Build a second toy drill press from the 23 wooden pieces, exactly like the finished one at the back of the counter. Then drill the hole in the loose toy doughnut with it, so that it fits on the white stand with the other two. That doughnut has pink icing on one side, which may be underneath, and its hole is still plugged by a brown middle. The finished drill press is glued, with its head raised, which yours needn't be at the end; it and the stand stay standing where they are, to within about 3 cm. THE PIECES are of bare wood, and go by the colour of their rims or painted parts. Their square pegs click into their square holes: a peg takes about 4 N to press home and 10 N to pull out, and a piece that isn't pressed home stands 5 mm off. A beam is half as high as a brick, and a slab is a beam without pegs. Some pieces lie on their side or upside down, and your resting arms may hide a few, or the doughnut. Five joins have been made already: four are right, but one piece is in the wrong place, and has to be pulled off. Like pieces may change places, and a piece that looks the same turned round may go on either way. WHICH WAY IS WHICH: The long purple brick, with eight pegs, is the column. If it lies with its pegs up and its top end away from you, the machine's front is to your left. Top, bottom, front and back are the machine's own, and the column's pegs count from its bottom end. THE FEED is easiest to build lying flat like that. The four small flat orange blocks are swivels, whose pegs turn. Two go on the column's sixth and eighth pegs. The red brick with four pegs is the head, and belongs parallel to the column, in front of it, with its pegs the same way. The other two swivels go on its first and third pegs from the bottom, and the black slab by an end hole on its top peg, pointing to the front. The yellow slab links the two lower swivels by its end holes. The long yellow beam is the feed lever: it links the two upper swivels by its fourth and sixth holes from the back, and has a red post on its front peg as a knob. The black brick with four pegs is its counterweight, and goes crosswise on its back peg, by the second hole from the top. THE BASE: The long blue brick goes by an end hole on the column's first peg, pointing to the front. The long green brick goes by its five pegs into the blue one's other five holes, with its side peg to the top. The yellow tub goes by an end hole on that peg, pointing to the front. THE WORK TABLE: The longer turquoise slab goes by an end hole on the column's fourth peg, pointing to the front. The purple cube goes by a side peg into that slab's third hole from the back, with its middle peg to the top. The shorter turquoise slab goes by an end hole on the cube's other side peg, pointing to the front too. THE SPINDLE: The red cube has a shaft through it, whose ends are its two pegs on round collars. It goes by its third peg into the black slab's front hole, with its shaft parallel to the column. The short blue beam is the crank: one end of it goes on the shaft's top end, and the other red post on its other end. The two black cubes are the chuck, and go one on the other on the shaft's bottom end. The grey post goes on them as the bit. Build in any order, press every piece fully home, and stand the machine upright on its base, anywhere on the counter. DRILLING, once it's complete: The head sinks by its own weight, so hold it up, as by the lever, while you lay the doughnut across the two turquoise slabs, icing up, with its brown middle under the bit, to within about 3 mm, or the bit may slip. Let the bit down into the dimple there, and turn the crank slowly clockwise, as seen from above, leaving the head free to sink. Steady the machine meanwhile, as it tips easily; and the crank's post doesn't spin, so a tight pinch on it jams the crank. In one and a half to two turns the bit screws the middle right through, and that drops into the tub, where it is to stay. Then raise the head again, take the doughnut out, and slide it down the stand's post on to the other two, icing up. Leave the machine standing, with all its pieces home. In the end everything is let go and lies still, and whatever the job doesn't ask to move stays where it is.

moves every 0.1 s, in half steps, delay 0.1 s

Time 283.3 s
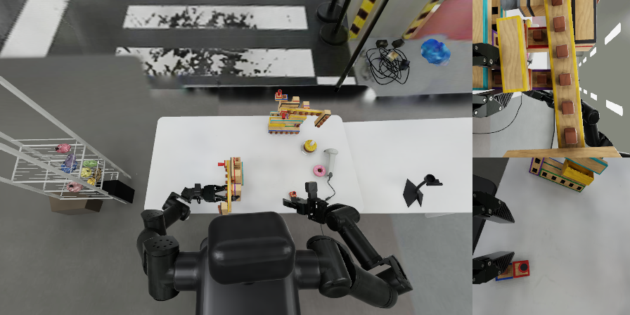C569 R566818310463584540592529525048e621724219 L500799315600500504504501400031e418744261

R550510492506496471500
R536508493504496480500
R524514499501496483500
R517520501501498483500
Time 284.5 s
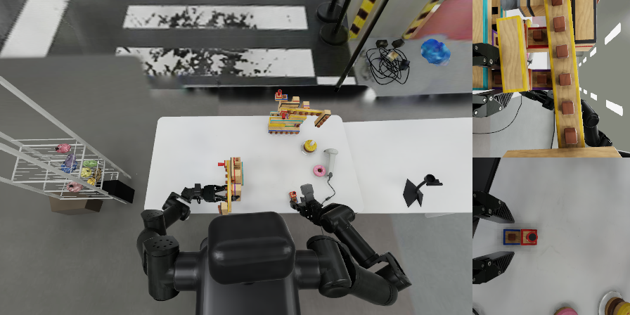C569 R578825310487590543596500529048e621724221 L500799315600500504504501400031e418744261

R499504504
R500500503
hold
hold
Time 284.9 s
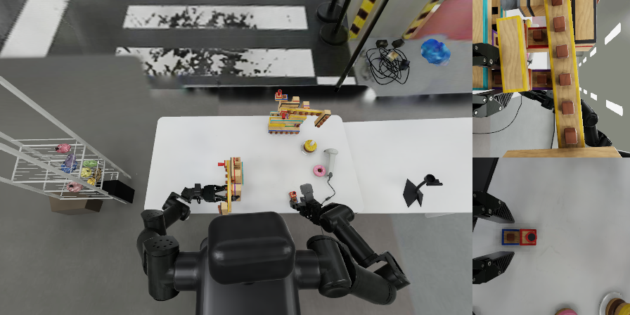C569 R578826311487589543596500529048e621725221 L500799315600500504504501400031e418744261

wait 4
R498510506
R497520510503500500500
R494524511
R494526508
R495518509
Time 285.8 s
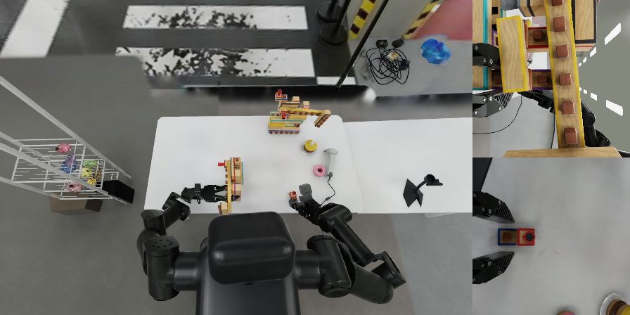C569 R578830312487589544596500529048e619727222 L500799315600500504504501400031e418744261

R497512507
R499506504500500500460
R499502502500500500460
R500500500500500500460
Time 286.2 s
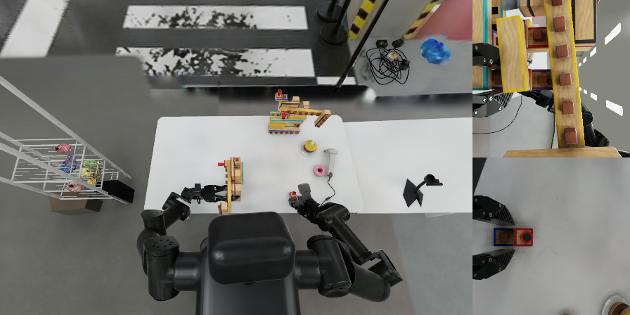C569 R577832314487589544596500529035e618729223 L500799315600500504504501400031e418744261

R500500500500500500470
R500500500500500500470
R499500502500500500470
R493478502
R489456504
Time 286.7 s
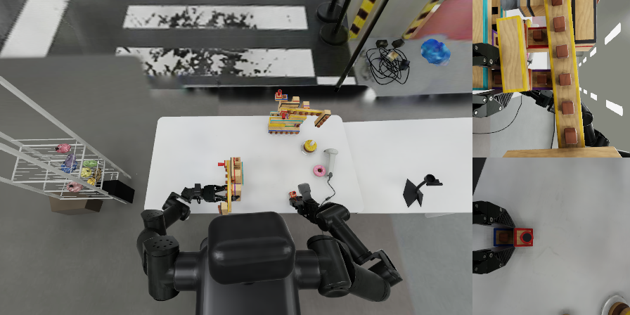C569 R577831313487589544596500529030e618729223 L500799315600500504504501400031e418744261

R466436519500502500490
R445430530500506500490
R425420542503506503490
R423418543504504501490
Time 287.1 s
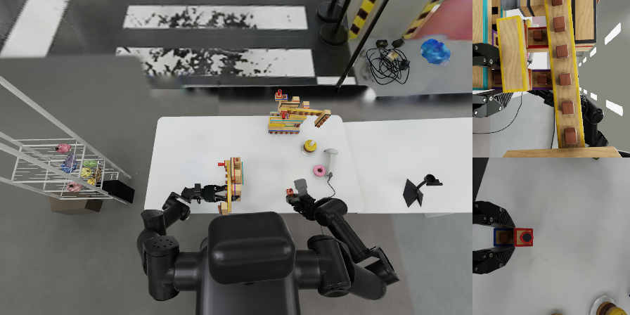C569 R569820316489590542597500526030e615732226 L500799315600500504504501400031e418744261

R423418543504504501490
R423418543503506503490
R424418546503506503490
R424420546504506501490
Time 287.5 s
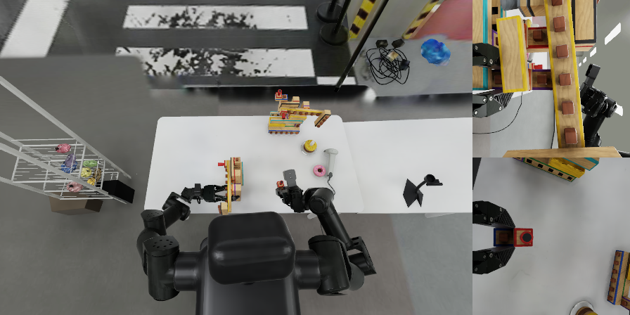C569 R554804322491590543598500522031e603743234 L500799315600500504504501400031e418744261

R423422543502506501490e473508587
R422424539502506501490e494488593
R428428537501504498490
R421428534500502500490
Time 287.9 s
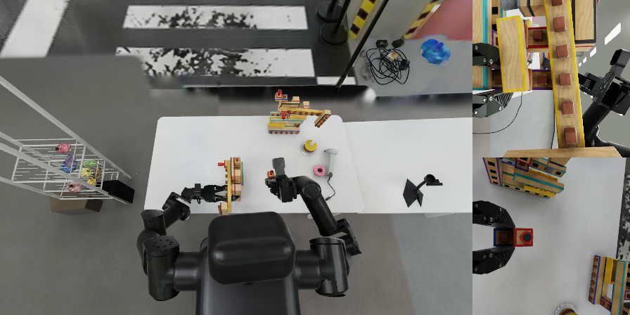C569 R539788330492589544599501516031e597744252 L500799315600500504504501400031e418744261

R427426536501502496490e567376658
R431426534502502494490e537362657
R428424537504502495490
R430424538505502497490
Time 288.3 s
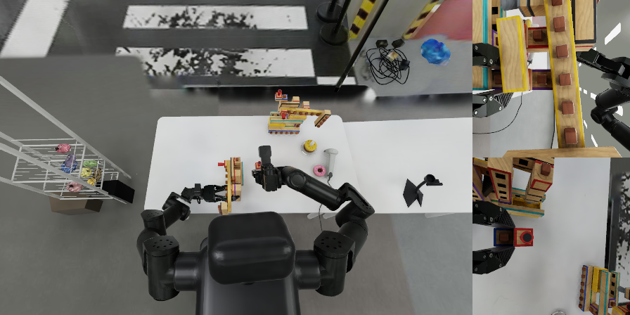C569 R523774336494590543599502511031e603724279 L500799315600500504504501400031e418744261

R429424540505504497490
R427422542504504495490e440386593
R432430540503504497490e435400573
R436436541504504498490
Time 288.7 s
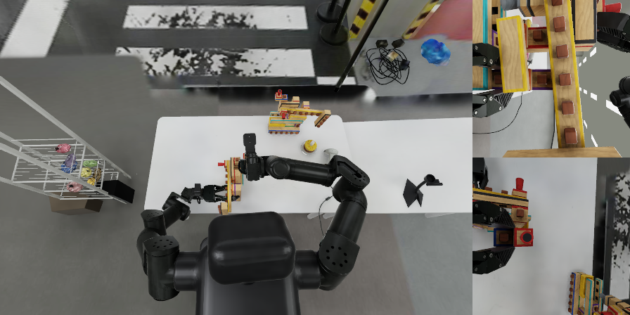C569 R507760343496590543600501508031e594703299 L500799315600500504504501400031e418744261

R454464527
R472490516501502498490e469458519
R485504509e480456515
R492500509
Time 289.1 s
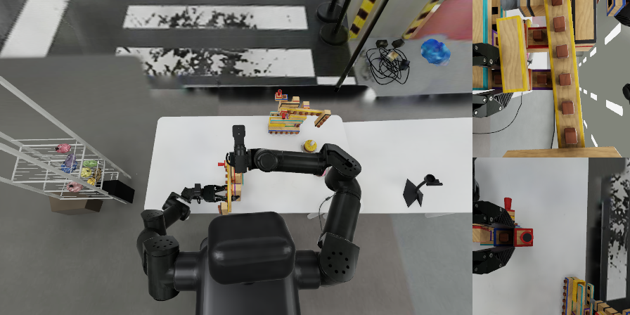C569 R498754347497590544600501506031e585694306 L500799315600500504504501400031e418744261

R496506505
R499512502
R500516500e498466506
R500518500e498456506
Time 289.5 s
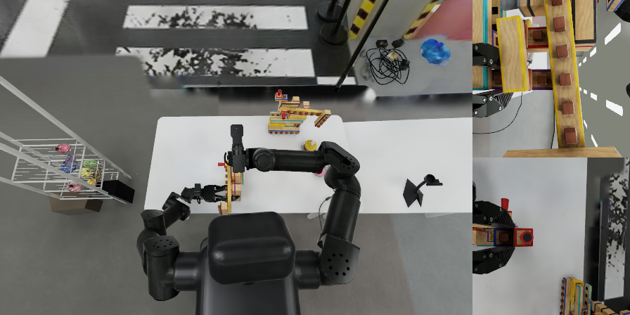C569 R497756348497590544600500505031e584691307 L500799315600500504504501400031e418744261

R506506502
hold
hold
hold
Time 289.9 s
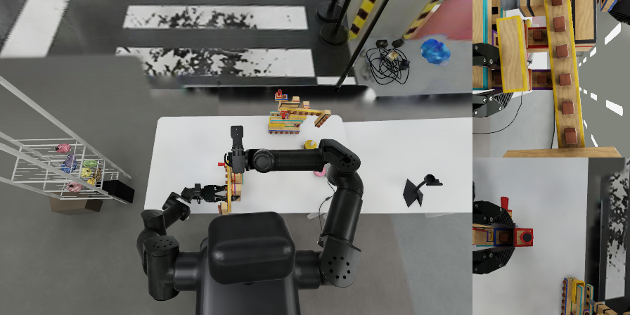C569 R497757348498589545600500505031e583686307 L500799315600500504504501400031e418744261

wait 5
R501502498502502501490
R500504497
R503506497e499476502
R503506500e497466503
R502502504
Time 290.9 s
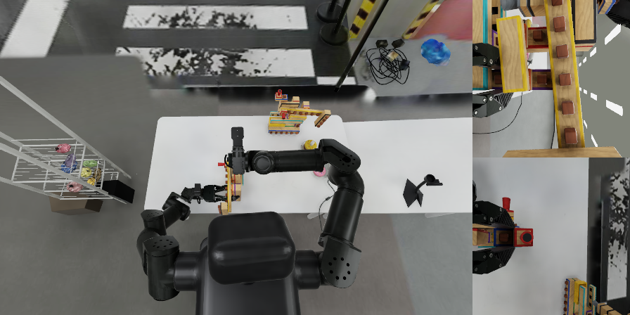C569 R497758347497590544600501505031e583684307 L500799315600500504504501400031e418744261

hold
R500502500
R500502500e496470502
R499504502e493464502
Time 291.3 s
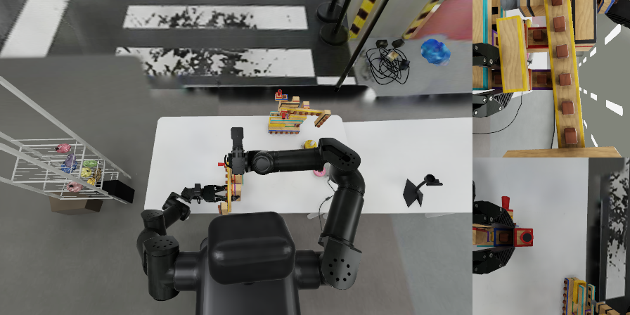C569 R497758348498589545600500505031e583682308 L500799315600500504504501400031e418744261

R503502503
R502502501
R499504502
R499504502e493478502
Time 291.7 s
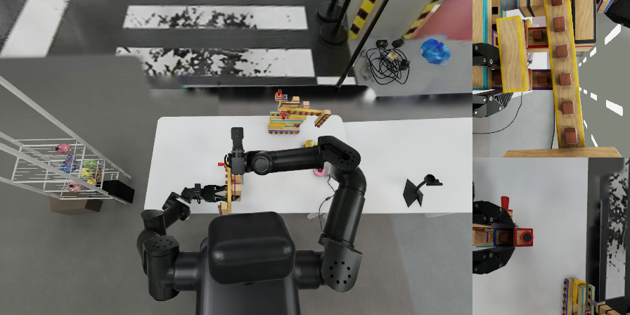C569 R497759348498589545600500505031e582677308 L500799315600500504504501400031e418744261

R499506502e492474501
hold
hold
hold
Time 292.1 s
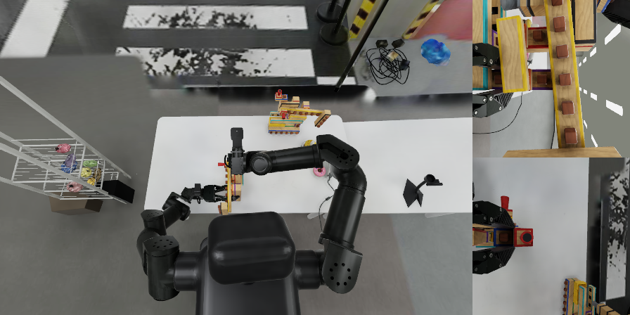C569 R497760348498589545600500505031e580675308 L500799315600500504504501400031e418744261

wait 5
R502504501
R503508500
R503510497
R503512497
R503512497e494488501
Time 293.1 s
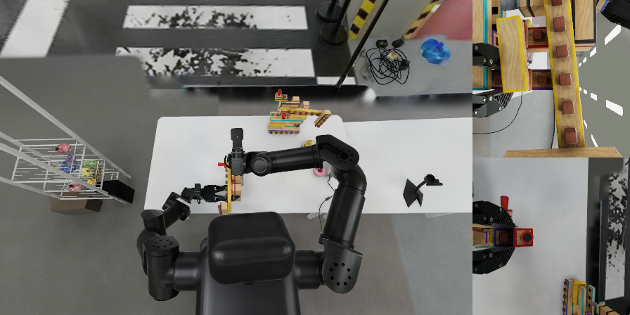C569 R497760348497589546600500505031e580675308 L500799315600500504504501400031e418744261

R504512495e492484501
R505510497 L500502497
R504508495 L500502497
R504508495 L500502497
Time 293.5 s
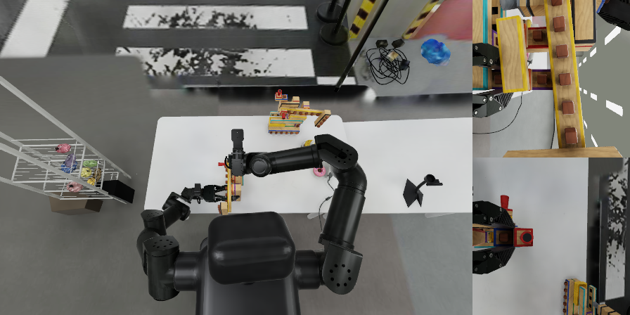C569 R497762348497589546600501505031e580673308 L500799315600500504504501400031e418744261

R504508495 L500502497
R504508495 L500502497
R504506495 L500502497
R504506495 L500502497
R504508495 L500502497
R502508494 L500502497
R502506494 L500502497
R501504498 L500502497
R500502500 L500502497
R499498502 L500502497
R499496502 L500502497
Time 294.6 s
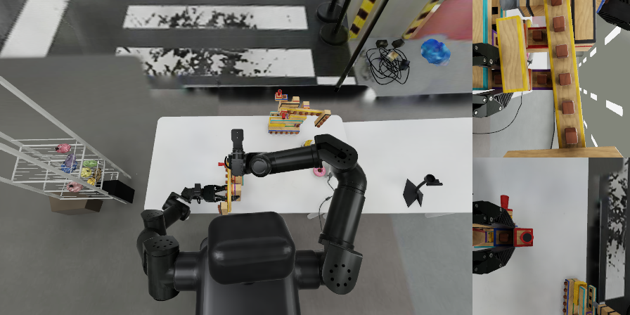C569 R497762348497589546600500505030e579673308 L500799315600500504504501400031e418744261

L500502497
L500502497
L500502497
L500502497
L500502497
L500502497
L500502497
L500502497
R499498502 L498500499
R499496502 L500500500
R502492501 L500498500
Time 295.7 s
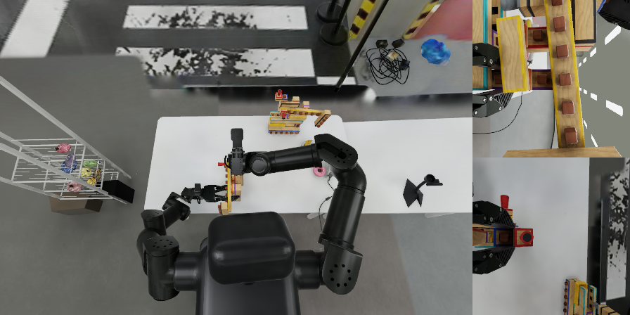C569 R497761348498589545600500505030e579673308 L500799315600500504504501400031e418744261

R499490502
R499492502 L500498500500500500514
R499496502 L500498500500500500514
L498498499500500500511
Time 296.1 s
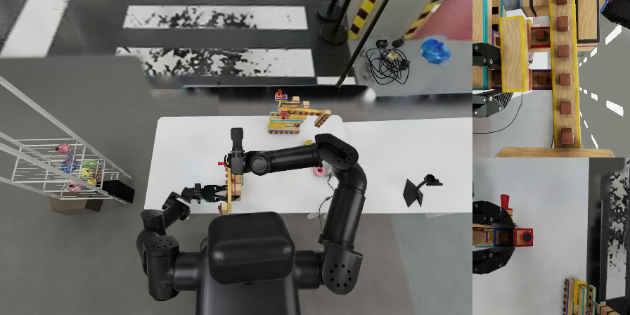C569 R497760348498589545600500505030e579672308 L500799315600500504504501400035e417743261

L499498502501500498506
hold
hold
hold
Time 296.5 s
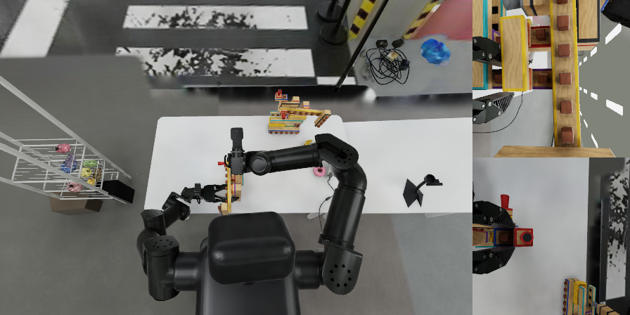C569 R497760348498589545600500505030e579672308 L500799315600500504504501400043e418743261

hold
L482498500
L463498498
Re494486501 L450500498
Re493484499 L447500498
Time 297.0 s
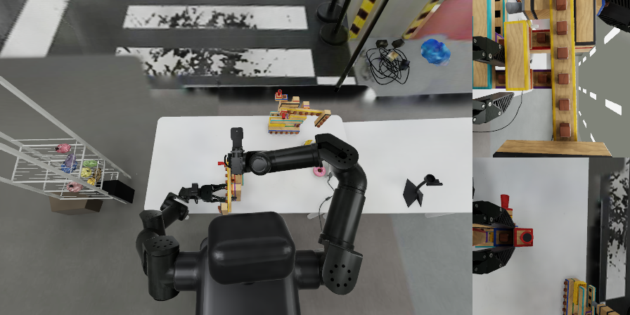C569 R497760348498589545600500505030e579672308 L495799315600500504504501400043e417743260

R501492498 L449500500
R500488497 L449500500
R500482497 L460484521500490503460
R500480497 L469468544499482502460
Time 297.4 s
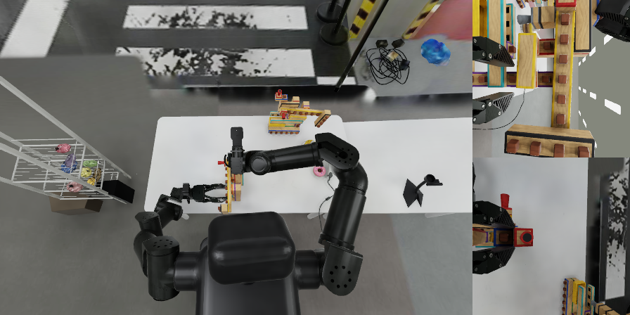C569 R497758348498589545600500505030e579669308 L485798315600500506506501400039e413742259

R501482496 L481456552501482498466
R501486496 L494454555501480498485
R501488496 L496458549500482500500
R499488494 L495458547500482500500
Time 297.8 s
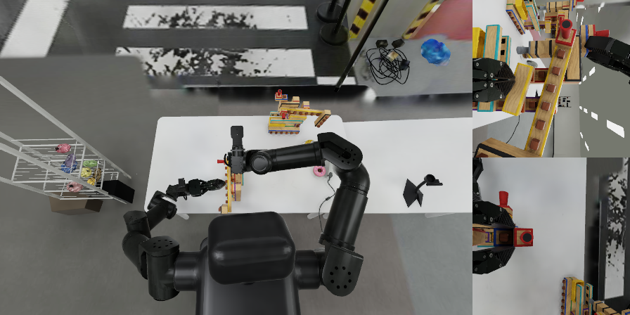C569 R497755348498589545600500505030e580668307 L481790327598500521521501402000e404736258

R499488494 L498456553500482500500e470480489
R499490494 L499458548500484500500e476482488
R500494497 L499452548503480497500
L502458538501484498500
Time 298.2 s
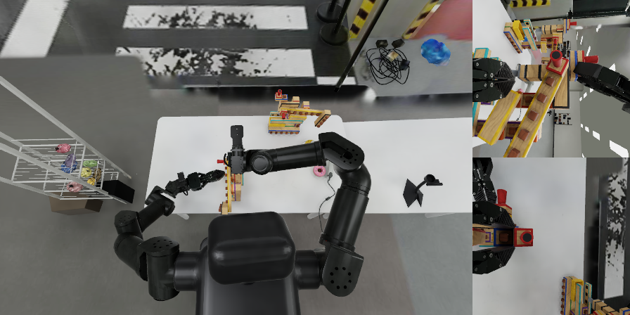C569 R497753347498589545600500505030e580667307 L481782338594501534534501406000e398732256

L507464529498488499500
L504476521500492500500
L510478510501496498500
L513480506500496500500
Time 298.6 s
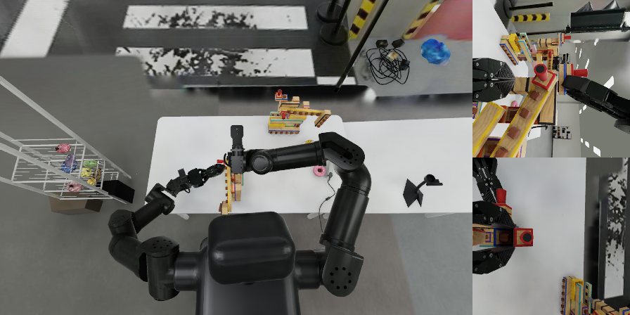C569 R497753347498589545600500505030e580666307 L482776343591501542542500409000e394728256

Re496488499 L515480504500496500500
Re496488499 L512482504501496498500
L509490502
L507492501
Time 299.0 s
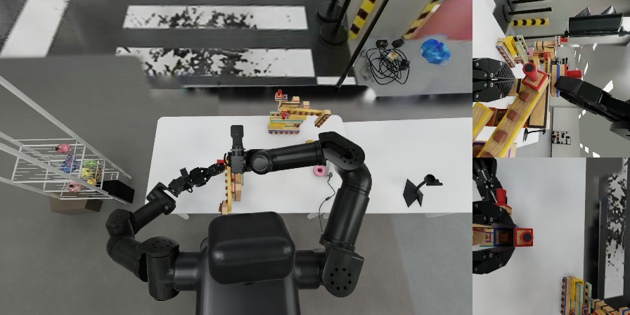C569 R497753347498589545600500505030e580665307 L484773344589500545545500411000e393727255

L507492501
L510488500
L510490500
L506494499
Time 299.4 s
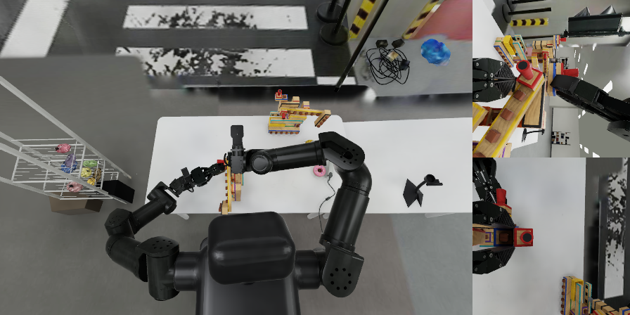C569 R497753347498589545600500505030e580665307 L486771344589500545545500411000e393726255

hold
hold
hold
R501500498500502500514
R501500498500502500513
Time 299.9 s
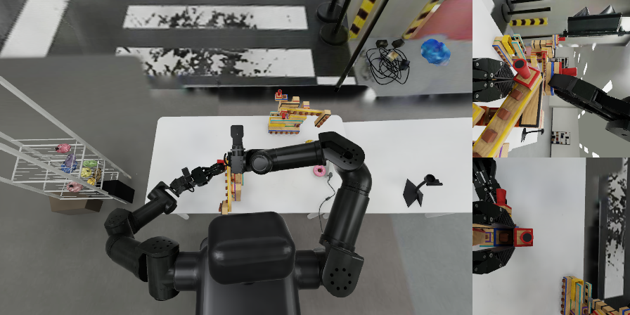C569 R497753347498589545600500504031e580665307 L486770344589500545545500411000e393726255

R500500500500500500511
R500500500500500500505
hold
hold
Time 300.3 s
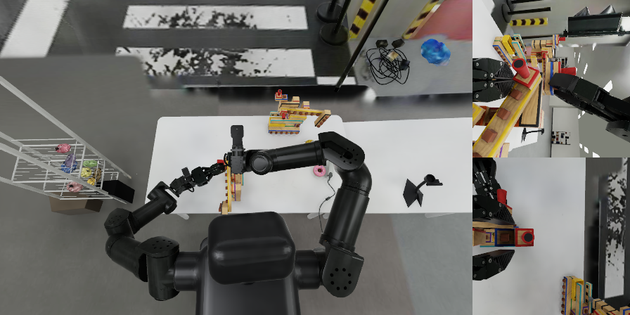C569 R497753347498589545600500504042e580665307 L486770344589500545545500411000e393726256

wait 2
R500482490
R501462480
R522460479503506500500
R546470481507512498500
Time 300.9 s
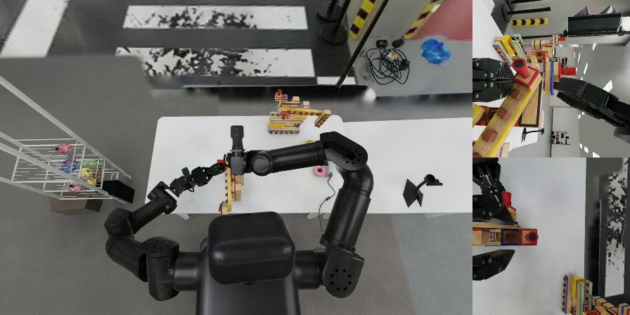C569 R498749344499589545600500503042e581663306 L486771344589500545545500411000e393726256

R561498488505516497500
R567520497505516497500
R570530500505516494500
R569536497504516495540
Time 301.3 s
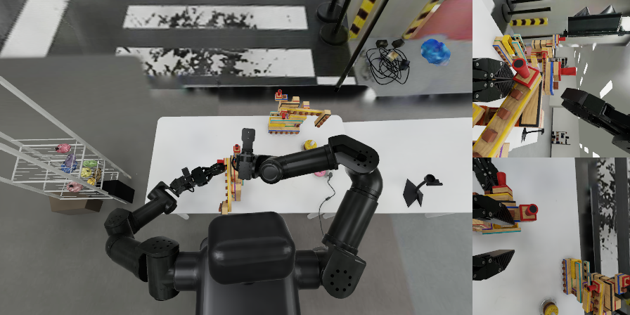C569 R510748343506587550600498492042e587662304 L486771344589500545545500411000e393726256

R568536499504518495540e515492491
R568536499504518495539e508486494
R567532503507516495521
R568534502505516494510
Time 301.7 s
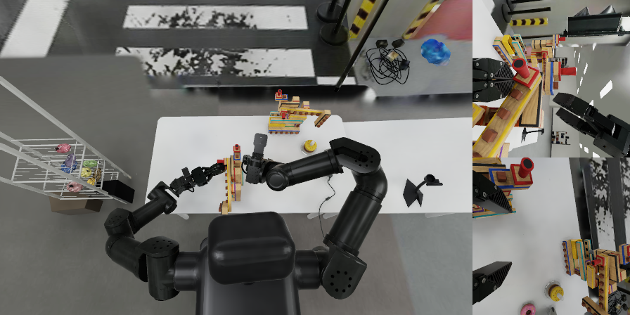C569 R524754344515584552598496479083e591662303 L486771344589500545545500411000e393726256

R570534500504516495500
R567536500504516495500
R570538500504518495500e497498500
R567538500504518495500e490494502
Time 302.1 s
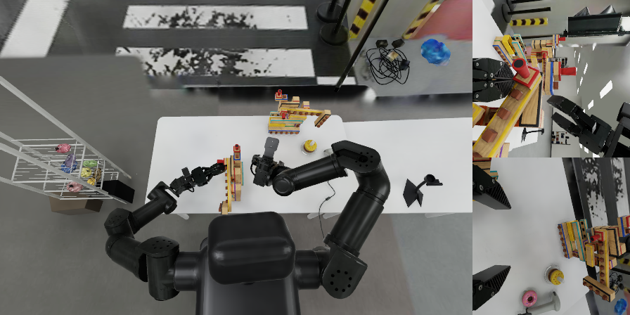C569 R537761345523582553594495467089e594665302 L486771344589500545545500411000e393726256

R567534503505516494500
R566536502505516494500
R567540500505518494500
R567540500505518494500
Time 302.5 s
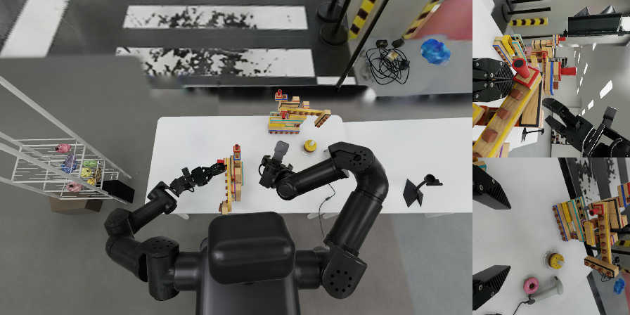C569 R550767346532578553589493455089e593666302 L486771344589500545545500411000e393726256

R566542502504518495500e492516506
R564542503504516495500e489516507
R563540505507516495500
R563544502507518495500
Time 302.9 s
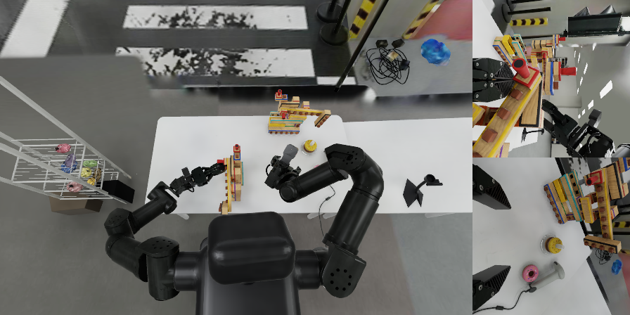C569 R563775347541575551583493444089e592670304 L486771344589500545545500411000e393726256

R561546501504516495500
R560546502504516495500
R560548502507518495500
R557548503507518495500
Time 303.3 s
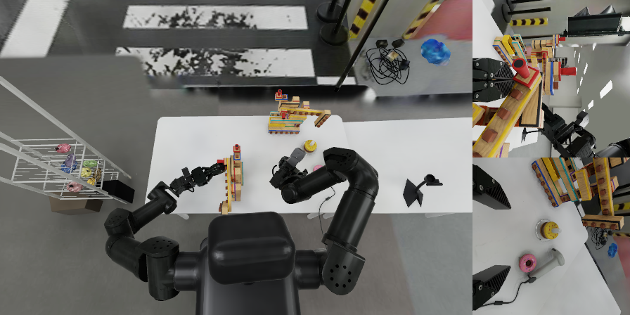C569 R575784348550572549575493434089e593678304 L486771344589500545545500411000e393726256

R554552503504516495500
R554554503504516495500
R553554502505518497500
R549556504505518497500
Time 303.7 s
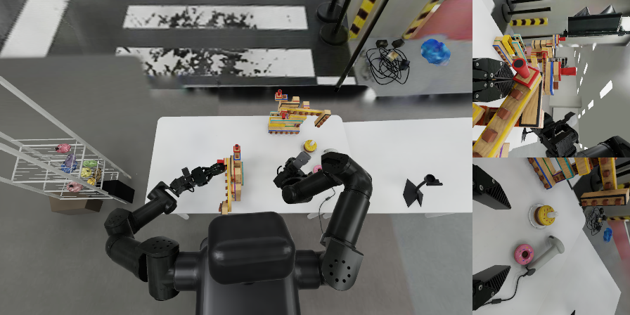C569 R586794349558568545566494425089e592688303 L486771344589500545545500411000e393726256

R546558504505518497500
R544558503505518497500
R542560503505518497500
R543560504507518495500
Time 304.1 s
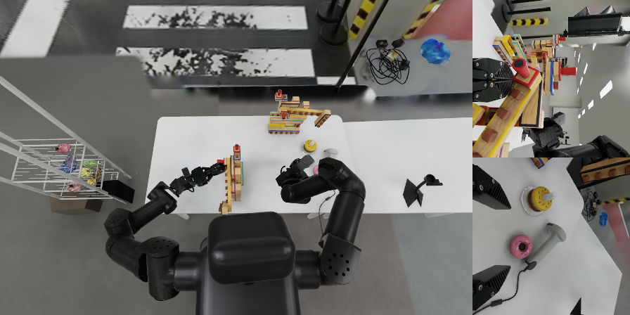C569 R596805350565565540555496417089e592700301 L486771344589500545545500411000e393726256

R543560504507516495500
R540558504505516497500e493568471
R536550503503516497500e493562471
R534542499503514497500
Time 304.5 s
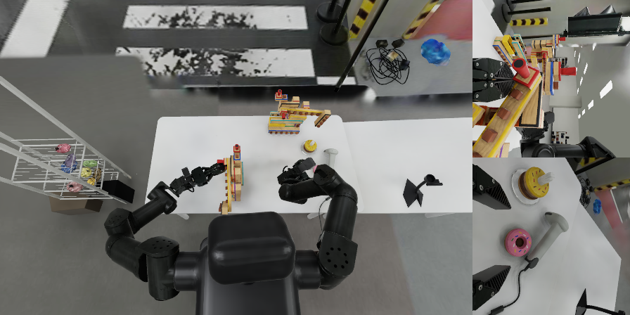C569 R604816351571561535546498411089e589713297 L486771344589500545545500411000e393726256

R523526501504508498500
R516522503503506500500
R517520504501506498500
R516518505
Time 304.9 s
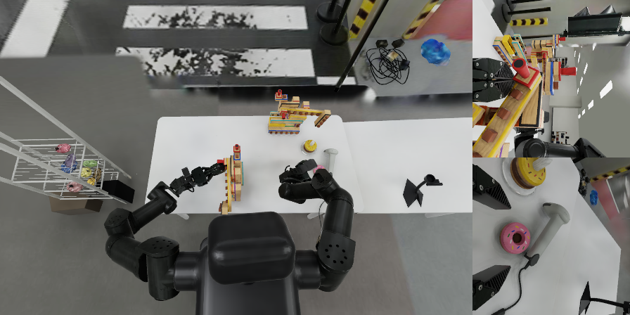C569 R609821352574559532540499408089e587719294 L486771344589500545545500411000e393726256

R513514503501504498500
R509508502
R506508502
R509510505
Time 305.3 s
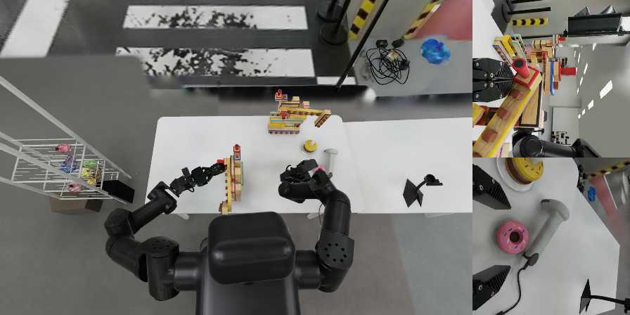C569 R611824353575558530538499407089e586722293 L486771344589500545545500411000e393726256

R512510504
R510510503
R507506501
R501504498
